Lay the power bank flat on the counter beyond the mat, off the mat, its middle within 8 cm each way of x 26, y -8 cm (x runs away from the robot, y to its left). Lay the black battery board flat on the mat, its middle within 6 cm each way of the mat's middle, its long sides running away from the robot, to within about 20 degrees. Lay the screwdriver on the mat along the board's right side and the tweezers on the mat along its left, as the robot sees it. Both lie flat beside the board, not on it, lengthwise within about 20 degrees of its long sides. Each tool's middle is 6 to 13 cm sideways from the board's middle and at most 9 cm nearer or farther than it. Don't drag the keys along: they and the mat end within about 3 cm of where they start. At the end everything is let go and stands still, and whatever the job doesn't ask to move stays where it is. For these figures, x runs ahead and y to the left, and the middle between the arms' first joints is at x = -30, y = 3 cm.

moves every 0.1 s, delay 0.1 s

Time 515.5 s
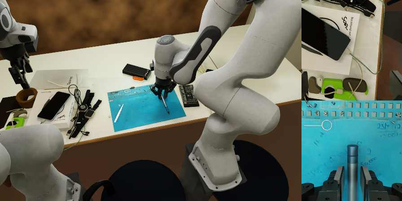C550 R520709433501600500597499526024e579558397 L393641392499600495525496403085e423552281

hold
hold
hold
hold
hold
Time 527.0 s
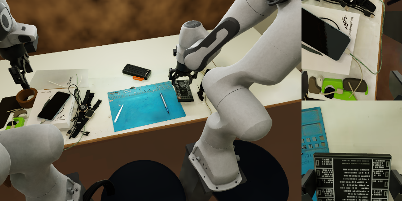C550 R543702447499600499599502510074e593557386 L393641392499600495525496403085e423552281

R457499485501496499490
R453499487501496500490
R452499489502497500490
R451499489502497500490
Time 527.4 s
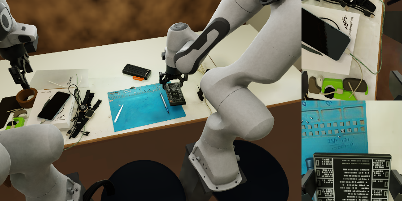C550 R530701441500600499599500516074e586555388 L393641392499600495525496403085e423552281

R451499491502497500490
R452499493502497500490
R452499496502497501490
R451499496501497501490
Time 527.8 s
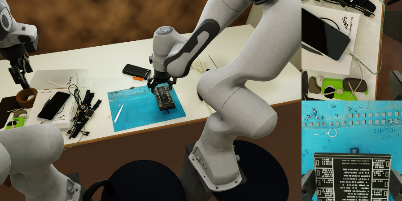C550 R516701435501600499598499520074e580555392 L393641392499600495525496403085e423552281

R451499496501497501490
R455506496
R459513496500498502490
R465517497
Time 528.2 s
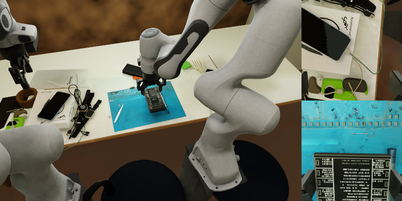C550 R505701433502600501597497524074e573556395 L393641392499600495525496403085e423552281

R473517499499498503490
R480519501498499503490
R486519503498499504490
R489520504498500504490
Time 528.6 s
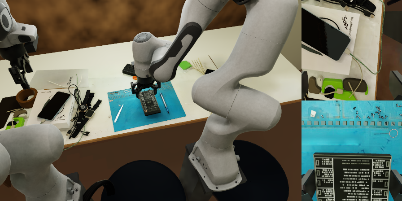C550 R499704431503600501597497525074e569558400 L393641392499600495525496403085e423552281

R489519504499500504490
R487518503499500504490e500519524
R486514503499500504490
R486514503500499504490
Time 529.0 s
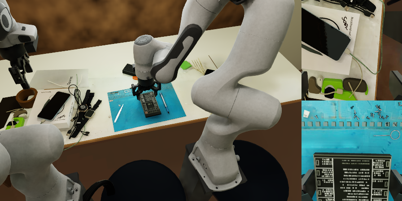C550 R500708431503600500597497525074e569561403 L393641392499600495525496403085e423552281

R486514503500499504490
R486513503500499504490
R486512503500500504490
R486510503500500505490
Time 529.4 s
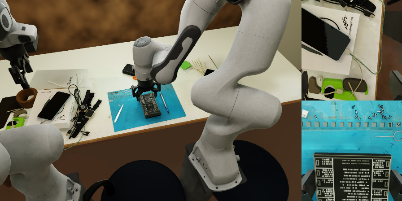C550 R500710431504600500597496525074e568562405 L393641392499600495525496403085e423552281

R487508503500500505490
R487507503500499505490
R487507503500499505490
R489507502500499504490
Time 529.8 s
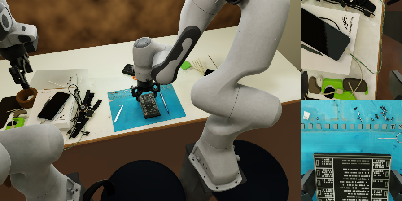C550 R499711432503600501597497525074e568563406 L393641392499600495525496403085e423552281

R492506501
R495503500
R498501500
hold
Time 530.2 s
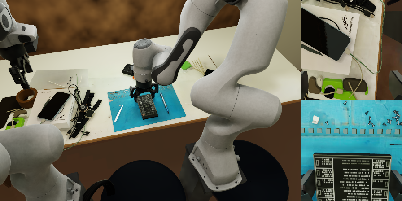C550 R496713432500600500597500525074e568565409 L393641392499600495525496403085e423552281

hold
hold
R501499500500500500514
R501499500500500500511
R501499500500500500511
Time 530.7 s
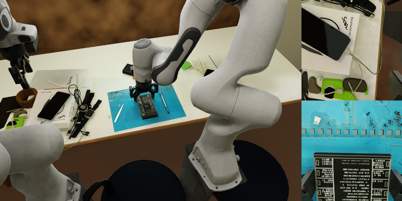C550 R496713432500600500597500525076e568565409 L393641392499600495525496403085e423552281

R501499500500500500508
hold
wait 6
R501486500
R501473500
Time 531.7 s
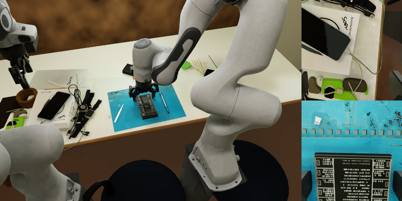C550 R496712432499600500597501525085e569565408 L393641392499600495525496403085e423552281

R491458492500506499490
R486449484501510497490
R481460475502515495477
R479475470502517494486
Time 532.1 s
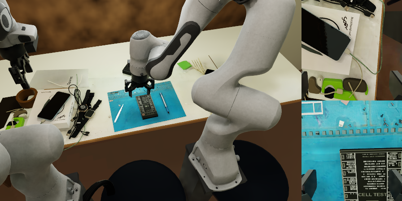C550 R489702431495600498598506518075e571562404 L393641392499600495525496403085e423552281

R487490473502516494487
R483497473501517494486
R478499473500519495487
R480500478500516496487
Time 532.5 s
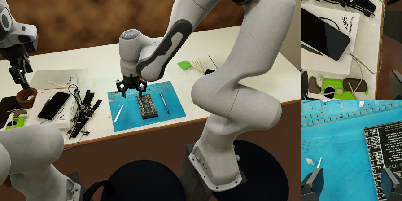C550 R482697423497600499600503502055e564557399 L393641392499600495525496403085e423552281

R477501480501516496486
R477501484501516496487
R478501486501516496487
R482500489501513497500
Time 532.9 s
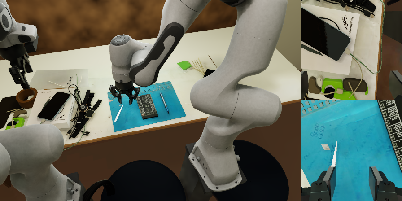C550 R474699415498600499599502486036e558558399 L393641392499600495525496403085e423552281

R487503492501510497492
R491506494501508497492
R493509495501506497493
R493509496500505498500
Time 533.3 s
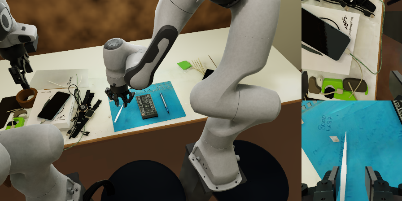C550 R470700412499600500597501476028e553558399 L393641392499600495525496403085e423552281

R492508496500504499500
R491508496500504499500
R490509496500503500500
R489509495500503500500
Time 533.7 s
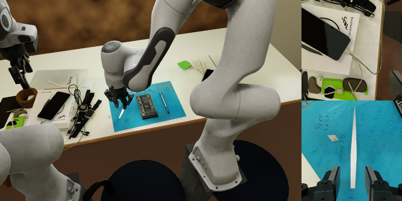C550 R470702412500600500596500472028e550559399 L393641392499600495525496403085e423552281

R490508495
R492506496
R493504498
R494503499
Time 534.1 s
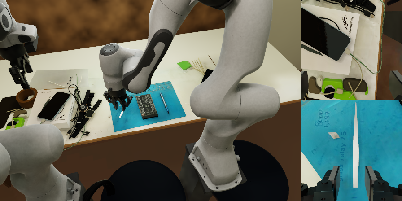C550 R469703410501600500595499470028e548560400 L393641392499600495525496403085e423552281

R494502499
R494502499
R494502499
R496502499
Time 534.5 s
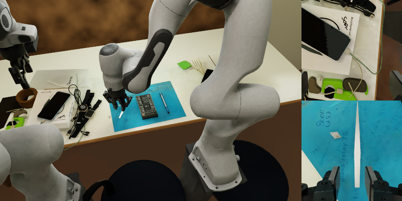C550 R468703411500600501595500470028e548560401 L393641392499600495525496403085e423552281

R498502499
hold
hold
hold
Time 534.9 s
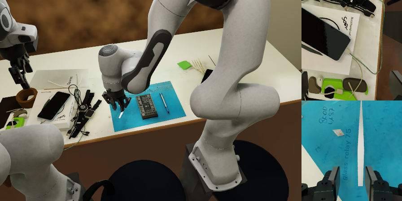C550 R467704410500600500595500470028e548561402 L393641392499600495525496403085e423552281

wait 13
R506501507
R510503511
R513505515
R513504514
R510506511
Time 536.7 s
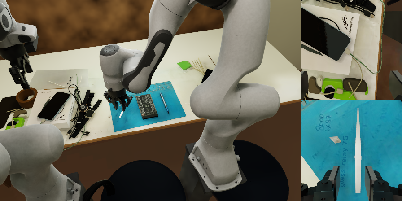C550 R469705412501600501595499469028e548561402 L393641392499600495525496403085e423552281

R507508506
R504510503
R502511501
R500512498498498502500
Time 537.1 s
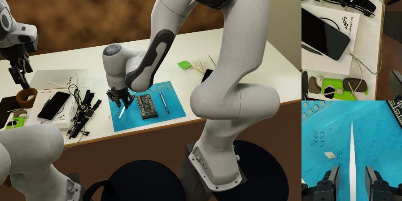C550 R471706416502600502595499469028e549562403 L393641392499600495525496403085e423552281

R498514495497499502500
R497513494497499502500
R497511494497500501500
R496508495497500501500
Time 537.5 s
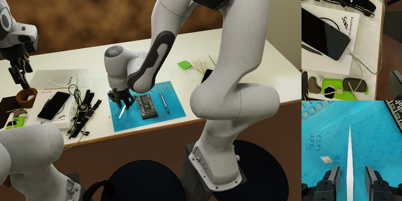C550 R472709416502600502596499471028e548562404 L393641392499600495525496403085e423552281

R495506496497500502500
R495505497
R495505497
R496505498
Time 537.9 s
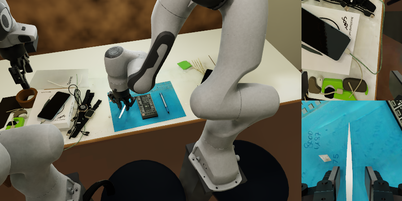C550 R472709415501600502596499471028e548563404 L393641392499600495525496403085e423552281

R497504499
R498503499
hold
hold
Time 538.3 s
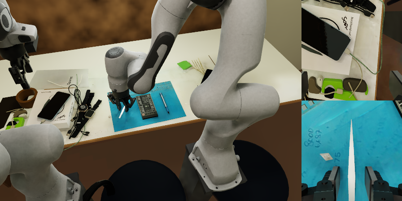C550 R471710415500600499596500470028e548565406 L393641392499600495525496403085e423552281

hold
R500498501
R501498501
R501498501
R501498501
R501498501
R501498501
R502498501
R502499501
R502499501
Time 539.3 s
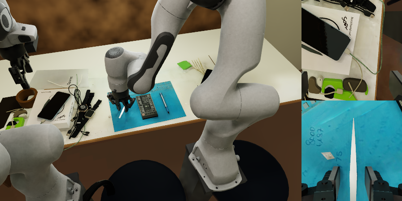C550 R471711415500600499596500471028e548565406 L393641392499600495525496403085e423552281

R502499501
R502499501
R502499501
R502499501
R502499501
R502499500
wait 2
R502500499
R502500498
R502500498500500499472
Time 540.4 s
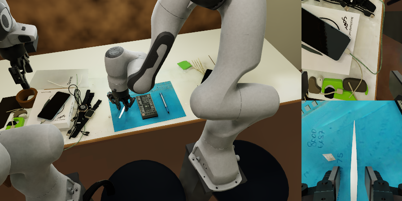C550 R471710415500600500596500471028e548564406 L393641392499600495525496403085e423552281

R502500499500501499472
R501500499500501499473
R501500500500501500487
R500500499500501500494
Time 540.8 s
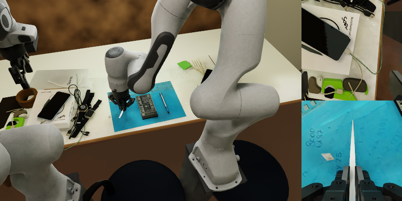C550 R471710415500600500596500471006e548564405 L393641392499600495525496403085e423552281

R500500499500501500494
R500500500500501500494
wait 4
R501490499500498500494
R502479499500494500494
R506475498500487500494
R510475498500481499494
R514482497500477499494
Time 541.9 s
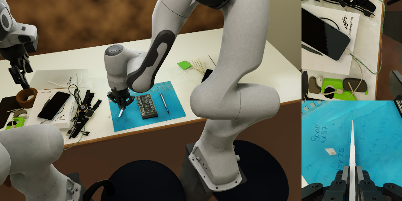C550 R471706415500600500597501477006e550562404 L393641392499600495525496403085e423552281

R516489496499476499494
R514495495499475500494
R513498495498475500494
R511502496499475500494
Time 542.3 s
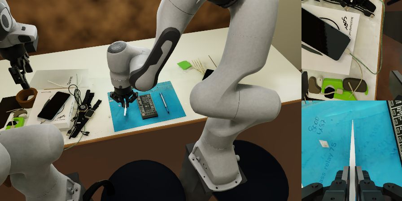C550 R476703414501600501600499502006e554559401 L393641392499600495525496403085e423552281

R509504497499475501494
R505508498500481501494
R501509499499487502494
R498511500499492502494
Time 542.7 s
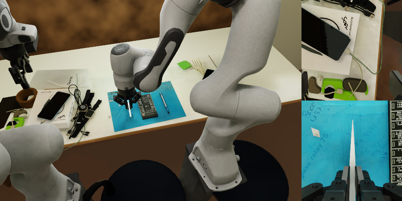C550 R479705414502600501598498519006e555559401 L393641392499600495525496403085e423552281

R496512500498494502494
R493512498498495503494
R490513497497496503494
R489514496497497504494
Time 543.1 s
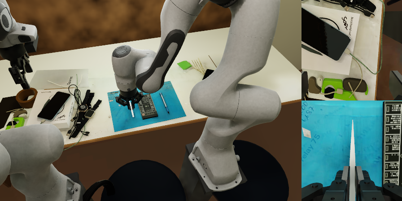C550 R481706415503600503597496523006e555559401 L393641392499600495525496403085e423552281

R488513496496498504494
R487511497496498504494
R487509497497499504494
R486507498497499504494
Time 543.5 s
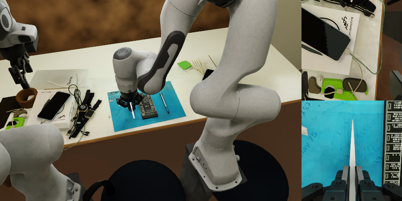C550 R482708414503600502597496524006e554560402 L393641392499600495525496403085e423552281

R486506499497499504494
R486505499497499503494
R487506499497499503494
R490506498497500502494
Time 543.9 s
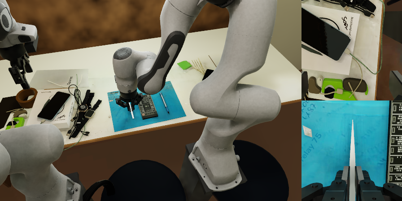C550 R480709414502600502597498525006e554561404 L393641392499600495525496403085e423552281

R495505497
R498503497
hold
R502499499
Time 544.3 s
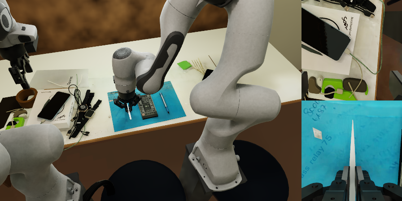C550 R478710414499600499597501525006e555564407 L393641392499600495525496403085e423552281

R503499499
R503499499
R503499499
R503499499
R503499499
R503499499
R503499499
R503499499
R503499500
R503499500
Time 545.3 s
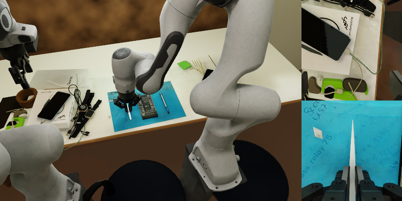C550 R478710414500600499597500525006e555564407 L393641392499600495525496403085e423552281

R502499500
R502499500
R502499500
R502499500
R502499500501500500522
R502499500501500500522
R502499500501500500522
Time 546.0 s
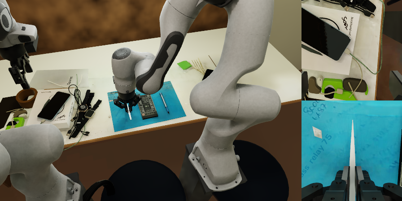C550 R478710414500600499597500525011e555564407 L393641392499600495525496403085e423552281

R501499501501500500512
R499498504
R498498504
R498498503
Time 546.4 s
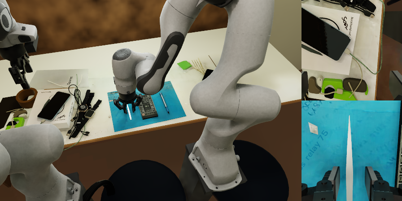C550 R479710413501600500597499525028e554564407 L393641392499600495525496403085e423552281

R497499502
R497499501
R497500500
R497500500
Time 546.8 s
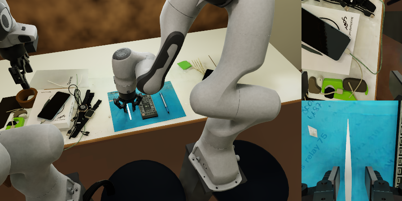C550 R479710414501600501597499525028e555563406 L393641392499600495525496403085e423552281

R497489500
R497477500
R498458502499500501511
R502444505499499500511
R508437510500498498537
R511436513501498497527
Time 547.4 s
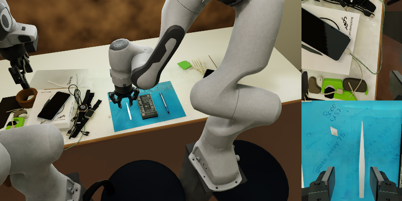C550 R475698414498600499597502524039e559559400 L393641392499600495525496403085e423552281

R511443513501498497540
R509449511499499498534
R506466506497499499522
R503479503496499501510
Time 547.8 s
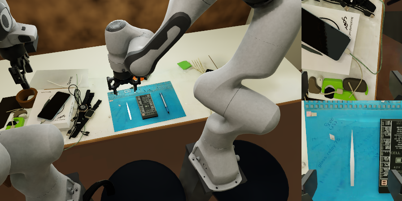C550 R477682418501600504597498524079e567552390 L393641392499600495525496403085e423552281

R500488500495498502500
R499492497494498502500
R499492496494498502500
R499492496494498502500
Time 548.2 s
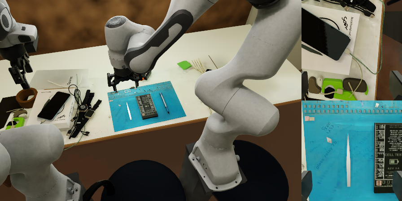C550 R477679419502600505597497524084e570552388 L393641392499600495525496403085e423552281

R498492497495499502500
R498494498496499502500e508503504
R498496499
hold
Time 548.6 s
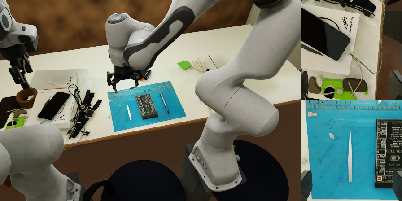C550 R477678419500600501597500525084e572552389 L393641392499600495525496403085e423552281

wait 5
R501502501
R501502501
R501502501
R501502501
R501502501
R501502501
hold
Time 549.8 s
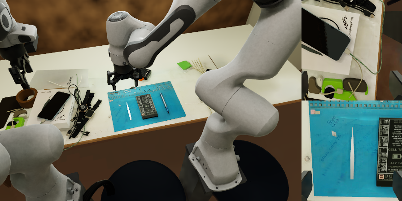C550 R477677419499600499597501525084e573553390 L393641392499600495525496403085e423552281

hold
hold
hold
hold
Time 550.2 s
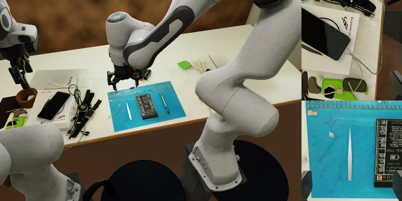C550 R477678419501600500597499525084e572552389 L393641392499600495525496403085e423552281

done
